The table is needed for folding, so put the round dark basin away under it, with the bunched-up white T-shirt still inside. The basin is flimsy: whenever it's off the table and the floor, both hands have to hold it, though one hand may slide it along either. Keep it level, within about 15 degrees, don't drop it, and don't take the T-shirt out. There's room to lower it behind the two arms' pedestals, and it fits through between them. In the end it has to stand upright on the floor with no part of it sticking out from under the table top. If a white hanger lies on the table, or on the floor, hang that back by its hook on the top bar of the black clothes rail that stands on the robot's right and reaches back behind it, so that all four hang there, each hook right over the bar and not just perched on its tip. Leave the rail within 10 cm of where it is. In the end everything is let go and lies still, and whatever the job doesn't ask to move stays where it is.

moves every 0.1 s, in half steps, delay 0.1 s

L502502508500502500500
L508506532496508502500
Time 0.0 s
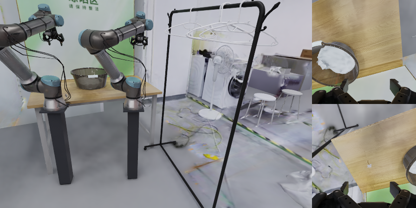C522 R460547688492587549401499486087 L287548659492588547401499484088

L519516569494516501500
L527528615490528503500
L535548660487538505500
L540572699484548504500
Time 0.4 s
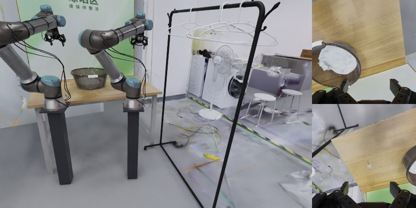C522 R460547688492587549401499486087 L289550666494589545400498491088

L541602730482554505500
L530588684488544502500
L526614694488546502500
L521640702488550499500
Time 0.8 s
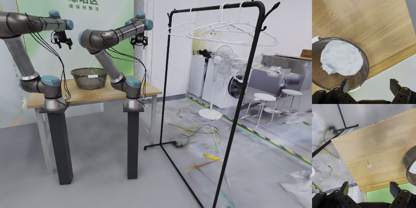C522 R460547688492587549401499486087 L294560690501592540401496511088

L515618660491540500500
L510644672493544499500
L504666670492546498500
L501686672494548497500
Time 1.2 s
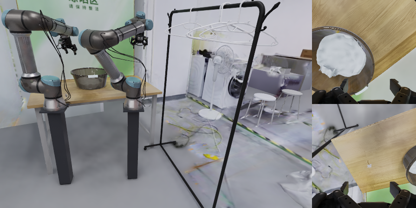C522 R460547688492587549401499486087 L296575711508593535404497529088

L500650632496538497500
L497648617496534497500
L495632593498528496500
L496608573498522496500
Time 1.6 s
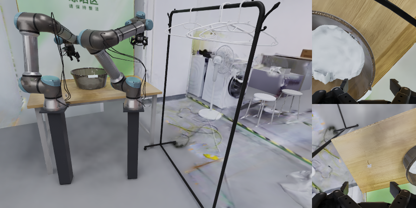C522 R460547688492587549401499486087 L296594729515594531411499546088

L495576550499516498500
L496548531499510498500
L498526517
L498512508
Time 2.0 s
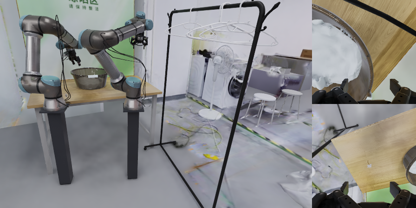C522 R460547688492587549401499486087 L296605736518594529415500552088

L498506505
L499504503
hold
hold
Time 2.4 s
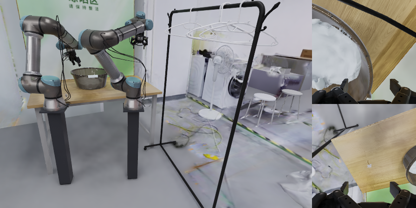C522 R460547688492587549401499486087 L296606736518594529415500553088

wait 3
R496502502499496498500
R489512508496484493500
R475524520492468486500
R457540534490446476500
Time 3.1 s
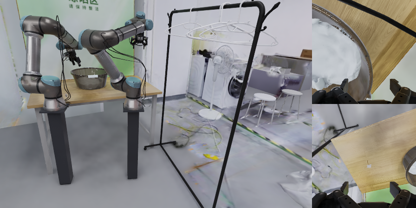C522 R459547688492587548401500484087 L296606737518594529415500553088

R436558545487422466500
R410576557484400457500
R383594565483380450500
R352610567482364444500
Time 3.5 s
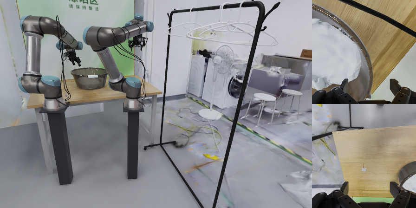C522 R452554693490591540411510456087 L296606737518594529415500553088

R322624565481350438500
R295638557481338435500
R334608541487374450500
R317614527489370449500
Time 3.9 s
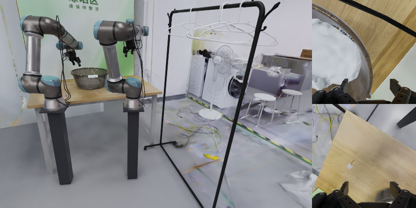C522 R433568700493596527456521413087 L296606737518594529415500553088

R302620510491366448500
R277632494491356444500
R320604489493386456500
R312608475493384454500
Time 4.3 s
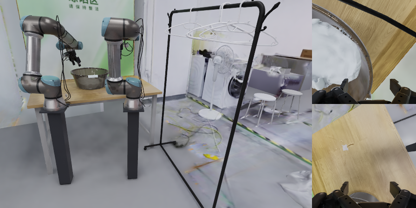C522 R410583703501598521514520403087 L296606737518594529415500553088

R316606460494388455500
R312608448496386454500
R321604441495392457500
R346590441496408463500
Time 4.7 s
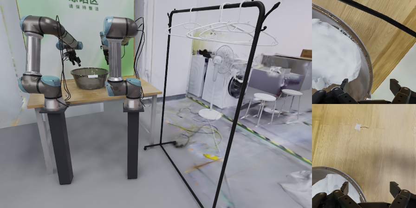C522 R387596698510597521560511421087 L296606736518594529415500553088

R386568452499430473500
R426544467500454482500
R457524480500474491500
R478512489500486496500
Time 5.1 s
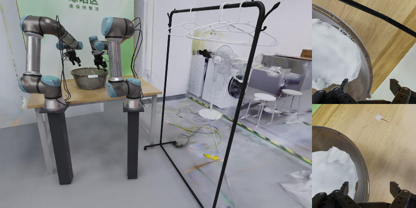C522 R372605692515596524583501444087 L296606736518594529415500553088

R489506497501494497500
R495502498
hold
hold
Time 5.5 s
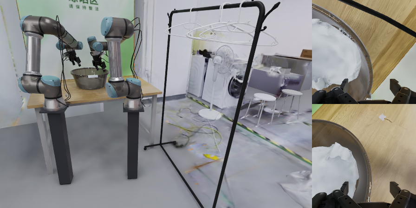C522 R370606691515596524585500447087 L296606736518594529415500553088

hold
hold
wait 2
R502510504498500501472 L500510504500500500472
R504520507498500501472 L502518508500500500472
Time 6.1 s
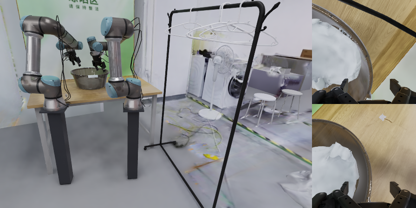C522 R370606691516596525585500447087 L296606736518594529415500553088

R505528509498500501472 L504526512500500500472
R506534508 L505532513
R506534508498500501482 L505534513500500500479
R506532506 L506534511
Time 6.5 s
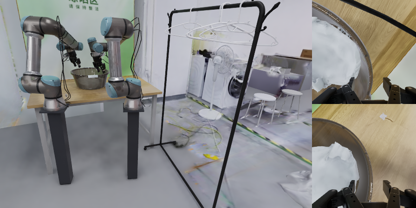C522 R370608692515596524585500447061 L296608738518594529415500553062

R505528504 L505528509
R505526504 L505526509
R505524504 L504524507
R505522504 L502524508
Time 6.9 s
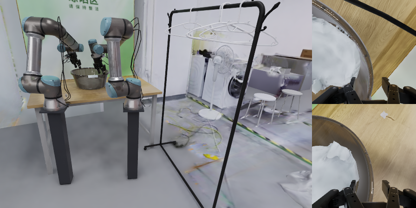C522 R371612693515596524585500447060 L297611739518594529415500553060

R505522504 L502522508
R504520503 L502520508
R504518503 L503520505
R504518503 L503518505
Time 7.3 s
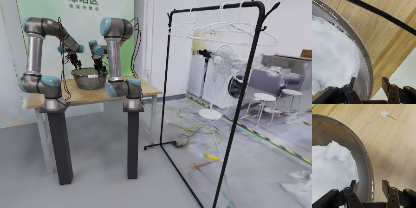C522 R371614694515596524585500447060 L297613740518594529415500553060

R503516501 L503516505
R503514501 L502516504
R503512501 L502514504
R503512501 L502512504
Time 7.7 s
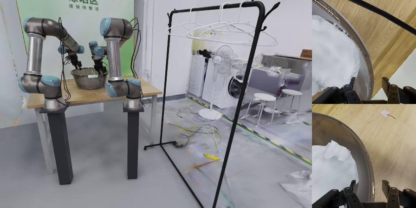C522 R372615694515596524585500447060 L297615741518594529415500553060

R503512501 L502512504
R503512501 L502512504
R503510501 L502512504
R503510501 L499512503
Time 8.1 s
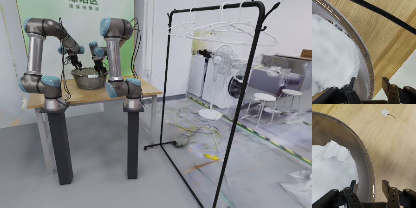C522 R372617695515596524585500447060 L298616741518594529415500553060

R503510501 L499510503
R503510501 L499510503
R503510501 L501510502
R502510499 L502512504
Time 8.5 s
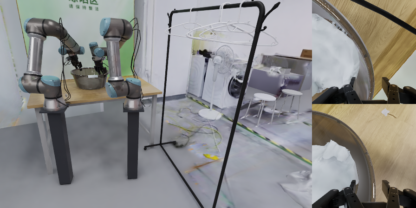C522 R372617695515596524585500447060 L298617741518594529415500553060

R502510499 L502510504
R502508499500500500460 L501510502500500500460
R502506499500500500460 L501508502500500500460
R502504499500500500460 L500506500500500500460
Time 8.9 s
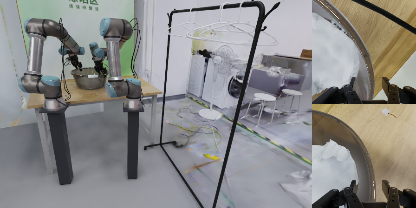C522 R372618695515596524585500447060 L298618742518594529415500553060

R502504499 L500506500
R502504499498500501460 L500504500500500500460
R502502499498500501465 L500504500500500500464
R500502500498500501479 L502502499499500498479
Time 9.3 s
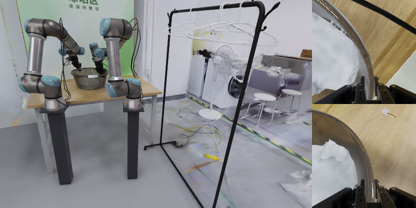C522 R372619695515596524585500447021 L298618742518594530415499553021

R501498497498500501480 L504502498499500498480
R499498498498500501480 L504502498499500498480
L504502498
L504502498
hold
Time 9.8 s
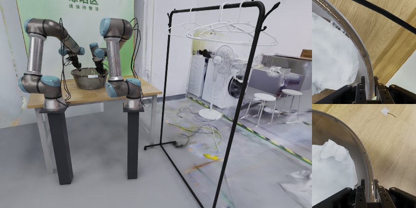C522 R373619695515596524585500447020 L298618742518594530415500553020

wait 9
R498476492 L501480493
R499452485 L501456486
R501412459501502502490 L503416462
R500378436 L504378444500502500490
R500358410503504501490 L505358420500504500490
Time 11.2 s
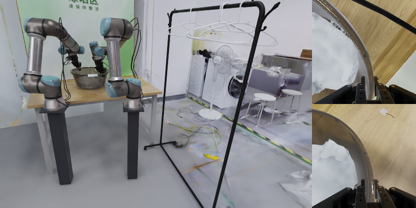C522 R373614693515596523585499447020 L298614740518594529415500553020

R503350390503506501490 L509350402500506500490
R501384409 L507384419
R503386399 L511388410502506499490
R505388391500506500490 L512388403503506501490
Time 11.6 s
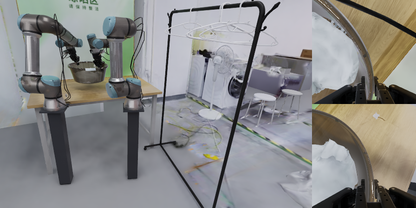C522 R373599681515596523584500445020 L299598730519594529416500554020

R506382375500508500490 L516384390503508501490
R507376360500508500490 L521378378501508502490
R507402390500506500490 L516404403500506500490
R510404382500508500490 L521406398500508500490
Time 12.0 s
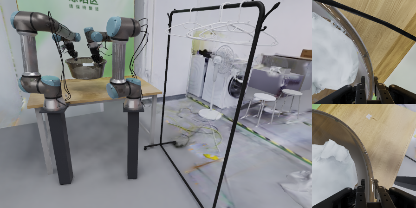C522 R373585667516596522582500443020 L300585718519594529418500557020

R511404376501508502490 L525406394500508500490
R508426400503508501490 L520426415500508500490
R507446428 L516446437
R505466459 L510468463
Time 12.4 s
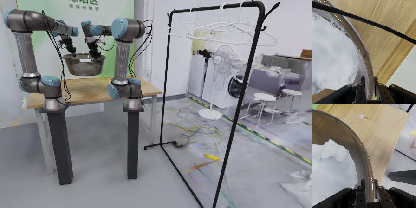C522 R374575653517596522581500441020 L303575707520594528419500559020

R503480480 L505484479
R502488492 L503492489
R501492497 L502494495
R502494499 L501496497
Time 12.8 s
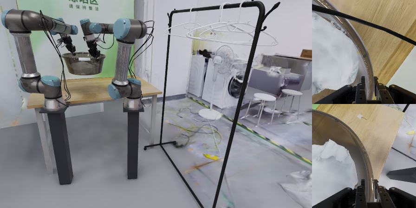C522 R374573650517596522580500440020 L304572704521594528420500560020

R500494500 L501496497
R500494500 L501496497
R502488490 L503490489
R503482480 L506484481
R505476470500502500490 L508480473
R505474463 L510476468500502500490
R505472459 L511474465
